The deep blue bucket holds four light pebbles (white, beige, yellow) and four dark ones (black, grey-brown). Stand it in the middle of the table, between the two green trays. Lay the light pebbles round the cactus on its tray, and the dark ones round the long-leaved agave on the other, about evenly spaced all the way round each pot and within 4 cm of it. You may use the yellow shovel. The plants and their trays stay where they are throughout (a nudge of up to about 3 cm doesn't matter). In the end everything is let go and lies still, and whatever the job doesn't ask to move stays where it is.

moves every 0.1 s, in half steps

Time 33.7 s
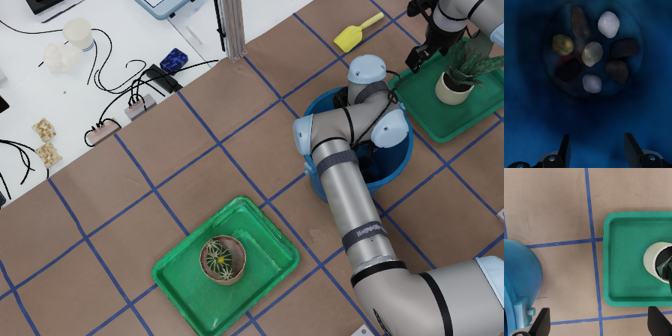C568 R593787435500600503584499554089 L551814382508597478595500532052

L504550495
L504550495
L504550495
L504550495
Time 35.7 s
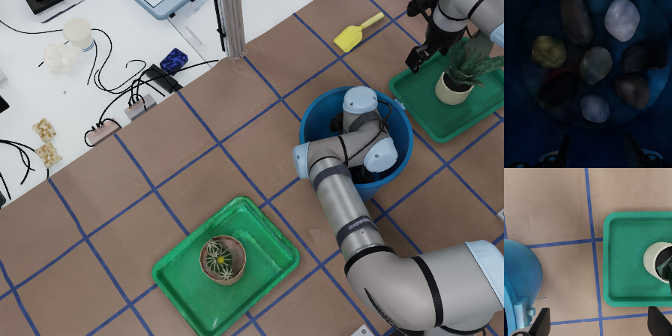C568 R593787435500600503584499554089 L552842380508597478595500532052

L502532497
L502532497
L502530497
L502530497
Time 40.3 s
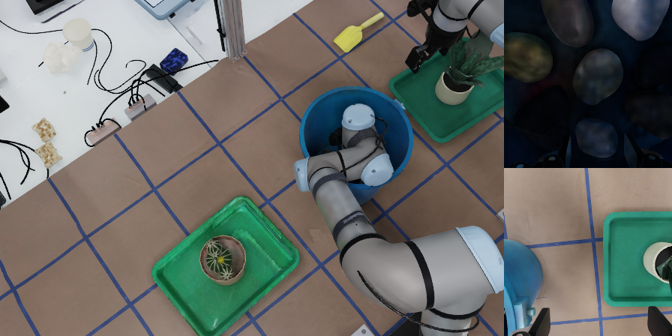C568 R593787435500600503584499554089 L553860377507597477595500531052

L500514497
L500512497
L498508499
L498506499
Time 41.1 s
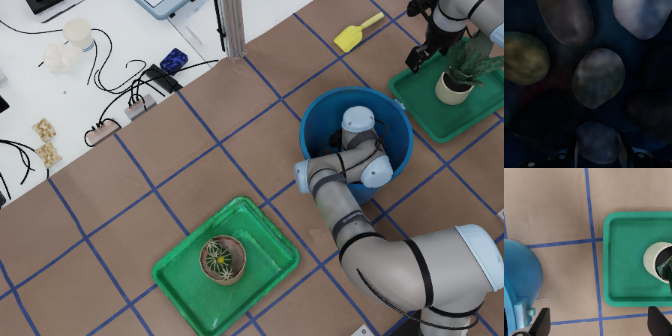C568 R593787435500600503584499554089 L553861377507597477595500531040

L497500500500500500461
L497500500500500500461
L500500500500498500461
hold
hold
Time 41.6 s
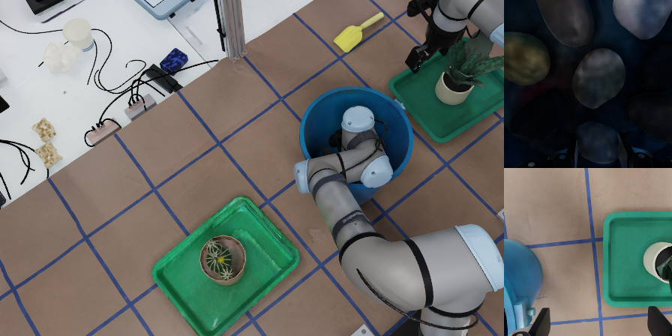C568 R593787435500600503584499554089 L553861377507597477595500531040

hold
hold
L499488502
L499478502
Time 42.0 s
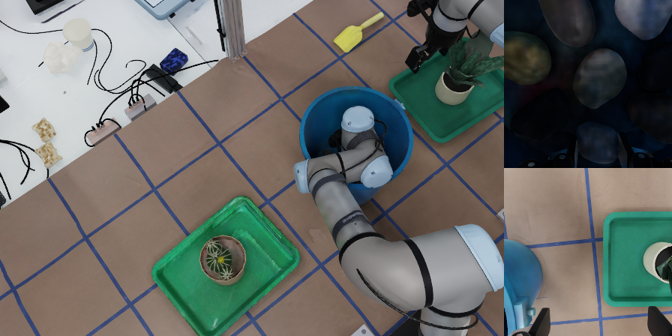C568 R593787435500600503584499554089 L553861377507597477595500531040

L495454504
L493430510
L485400514
L480378517
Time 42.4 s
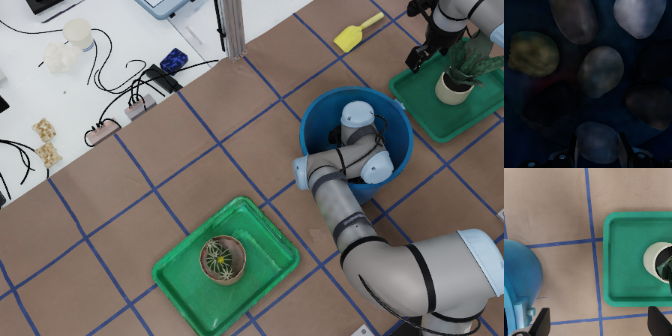C568 R593787435500600503584499554089 L552854378508597477595500532040

L471356518
L463342520503502502490
L456332519506502502490
L450328520508502503490
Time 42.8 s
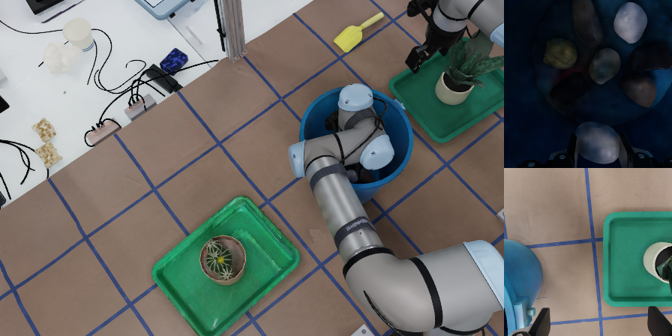C568 R593787435500600503584499554089 L548839380507597477595500531040

L446328519508502503490
L442328517509500502490
L436330515509500502490
L432330511510500503490
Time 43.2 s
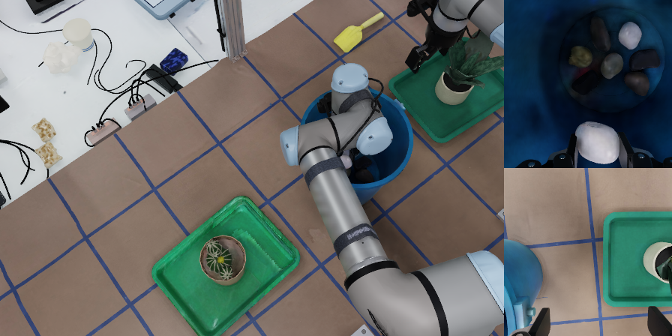C568 R593787435500600503584499554089 L541817382506598481595500531040

L422336504510500503490
L412342497509500504490
L404356485509500504490
L397370478510502503490
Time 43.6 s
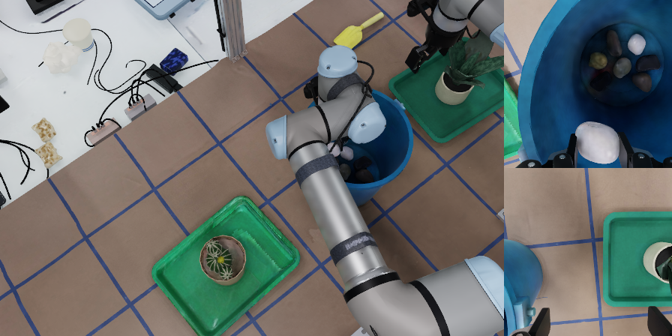C568 R593787435500600503584499554089 L530798382505599484595500531040

L403390473510502503490
L412406471508502503490
L431428476506500502490
L444444481
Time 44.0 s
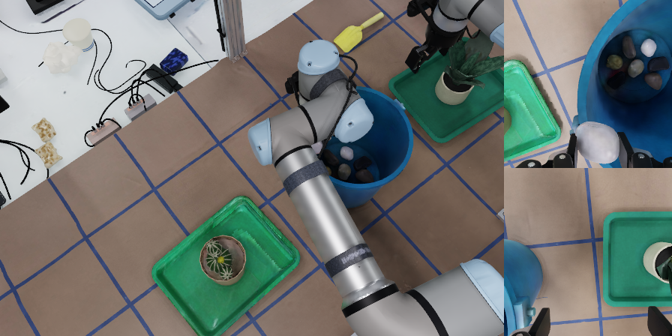C568 R593787435500600503584499554089 L520787379504599488595500531040

L464462488
L479476492
L488484496
L494490498
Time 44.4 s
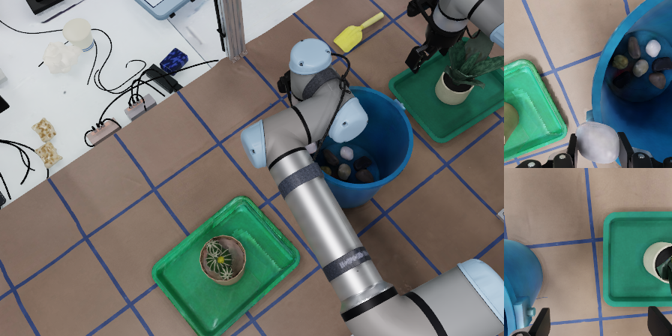C568 R593787435500600503584499554089 L516784378504599488595500532040

L498492499
L500494500
L500496500
hold
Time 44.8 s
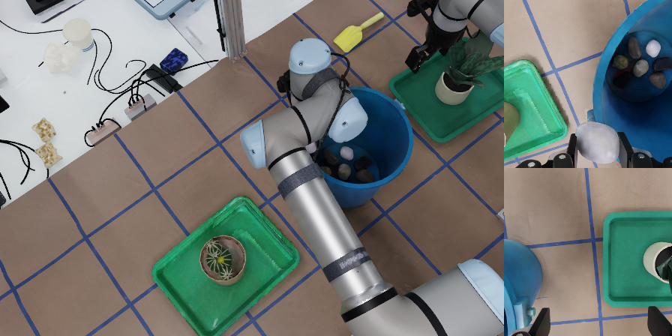C568 R593787435500600503584499554089 L516783378504599488595500531040

hold
hold
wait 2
R493502492500500500462 L494506495
R485502484500500500462 L486512492
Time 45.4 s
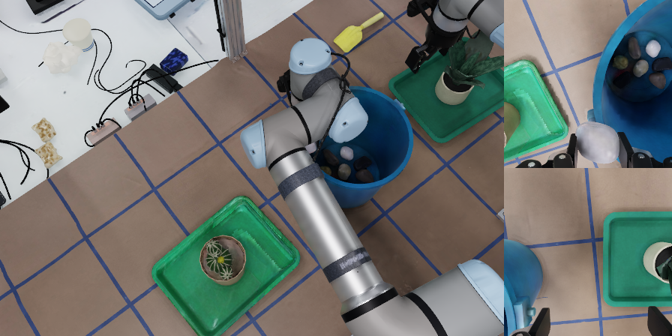C568 R593787435500600503584499554089 L516783378504599489595500531040

R478504476500498500462 L480520487
R472506471 L474524485500502500490
R470506470500496497472 L472528484
R470508467498494496487 L470528483
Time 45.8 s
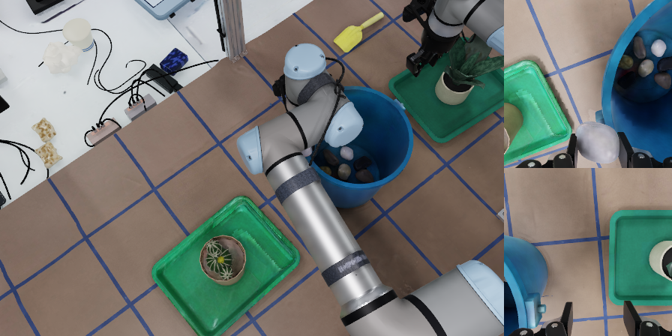C568 R589787431500600502584499555051 L513786376504599489595500531040

R470506467498494496500 L470528483497504500490
R469506464496492495500 L469528482
R469506464496490495500 L469530482
R468506466498490493500 L469530482497504500490
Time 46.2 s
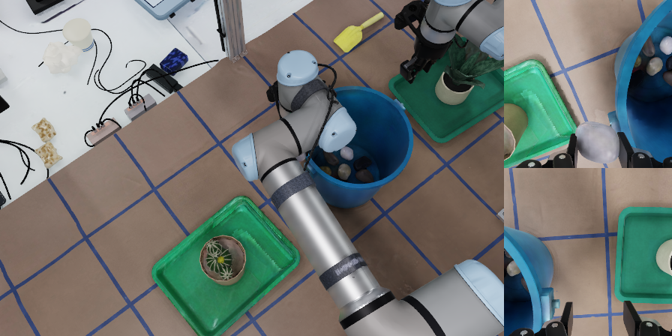C568 R586788427502600501582498557050 L509789374503599488596501529040

R468506466498490493500 L470530483497506500490
R468506466498490493500 L472530481497506500490
R469506464498488493500 L472530481498508499490
R471508466496488495500 L472530481498508499490
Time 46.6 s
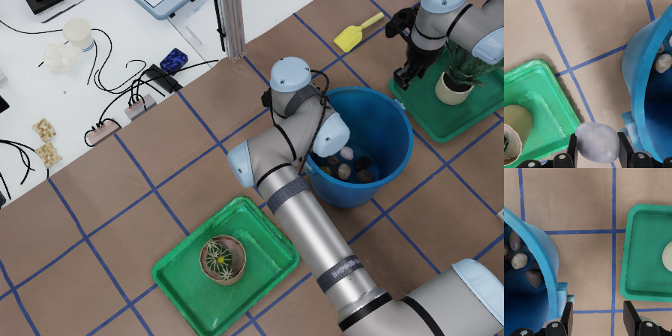C568 R582789423504600500579496561050 L506792372503599487596501527040

R471508466495488494500 L472530481498508499490
R471508466495488494500 L470530483497506500490
R469508464495488494500 L470532483496506499490
R469508464495488494500 L470532483496506499490
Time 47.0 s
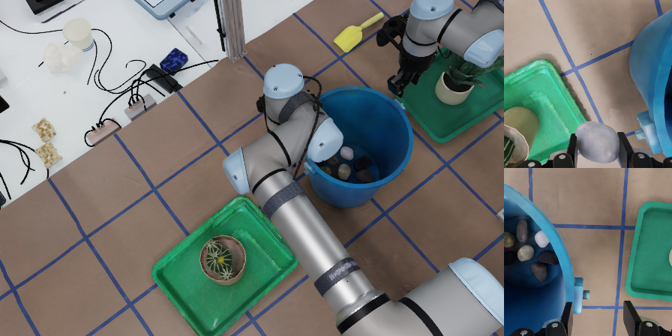C568 R578790419507600498576496565050 L502795370502599486597501524040

R469508464498488493500 L470534483496506499490
R469508464498488493500 L472536484496508499490
R471510466498488493500 L473536482496508499490
R471510466495488494500 L473536482497508500490
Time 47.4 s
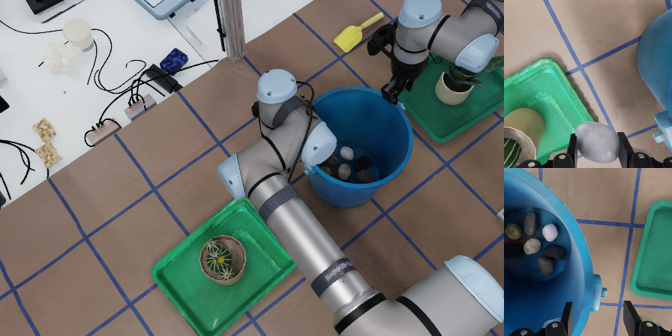C568 R575791414510599497572495569050 L499799368502599485598501521040

R470512467495488494500 L473536482497508500490
R470512467495488494500 L473536482497506500490
R469514464495488494500 L475536484496506499490
R469514464495490494500 L474538485496506499490
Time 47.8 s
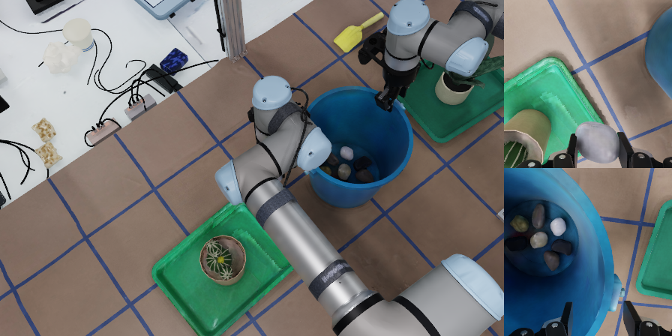C568 R571792410512599496569494572050 L496802366501599484598502518040

R471516466495490494500 L474538485496508499490
R471516466496490495500 L474538485497508498490
R472518467496488495500 L475538484497508498490
R472520467496488495500 L475538484497508498490
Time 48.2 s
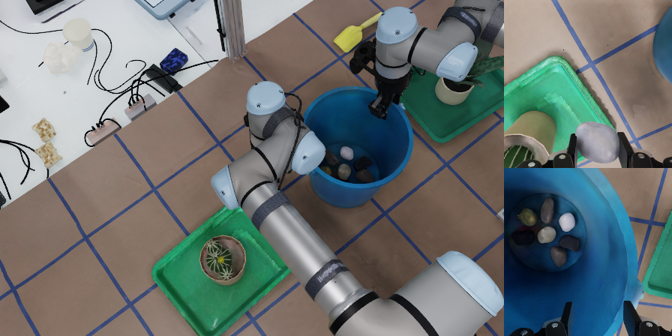C568 R568794406515599495566494575050 L492806365501598482599502515040

R472522467494488495500 L475540484496506499490
R475524466494488495500 L476540485496506499490
R477526468494488495500 L476540485496506499490
R477528468494488495500 L476540485496508499490
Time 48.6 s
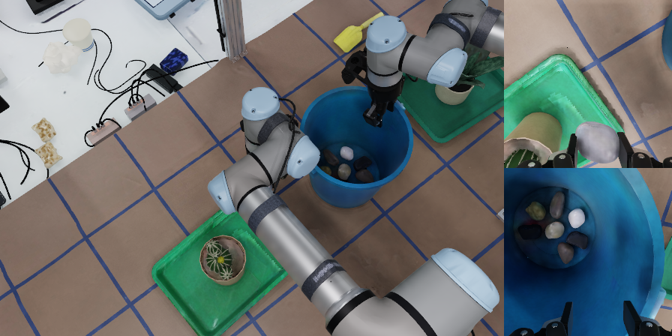C568 R565797402517598493562495579050 L490811363501598481599502512040

R480532470495490494500 L476538485496508499490
R480534473496490495500 L475538484496508499490
R484538475495492496500 L475538484497508498490
R485538476497494498500 L475540484497506498490
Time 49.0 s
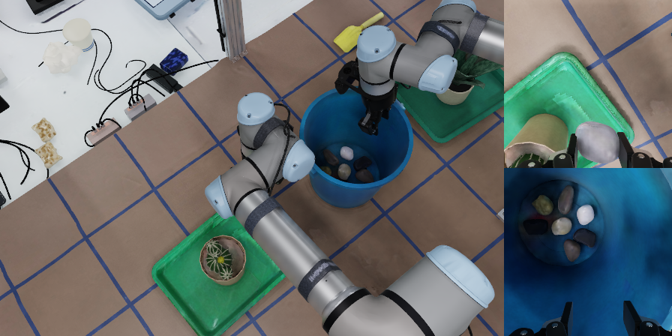C568 R563800399520598492558495581050 L487814361500598480600502509040

R487542478497494498500 L476540485498506499490
R488544479 L476540485497506500490
R490546480 L476538485496508499490
R492546481 L476538485496508499490
